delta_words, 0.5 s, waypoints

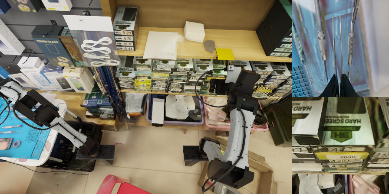R 361 619 458, 4 57 82, 100 -1 -4, 98. L -671 809 422, -17 98 8, 26 -3 96, 6. Camera 874, -1 86 52, 100 1 0

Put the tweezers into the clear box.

R right 0 L left 13 down 25 tipnear 1 ccw 3 tipleft 2 close 6
